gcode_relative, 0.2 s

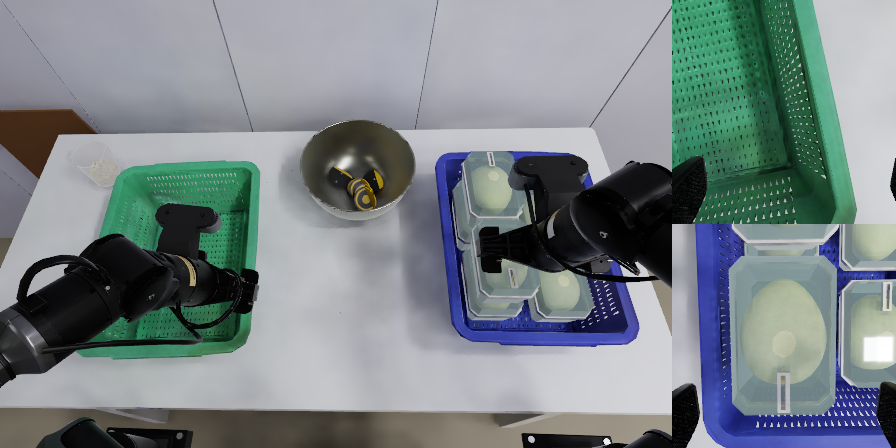R 246 -219 210, 25 -1 -97, 0 -100 1, 96. L 222 201 171, 32 -5 -95, -17 -99 0, 99. Camera 1 5 728, 50 4 -87, 2 -100 -4

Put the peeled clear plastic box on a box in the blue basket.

T1 G91 G1 X0.0 Y0.0 Z0.0 A0.0 B0.0 C0.0 S97.3
T2 G91 G1 X0.0 Y0.0 Z0.0 A0.0 B0.0 C0.0 S99.5
